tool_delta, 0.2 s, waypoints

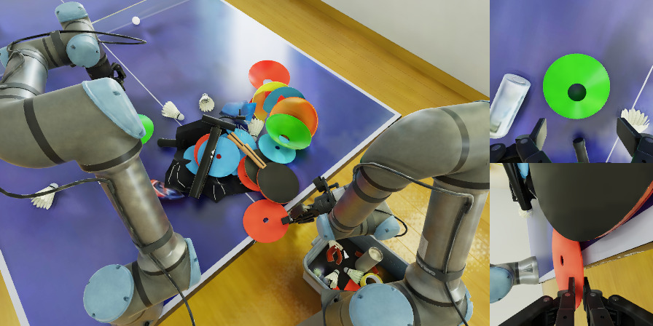R 138 913 375, -88 44 -19, 43 90 9, 11. L -468 738 770, 0 100 -1, 49 1 87, 88. Camera 922, 0 83 55, 100 0 0

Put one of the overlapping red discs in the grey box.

R479480479500500500489 L500500500
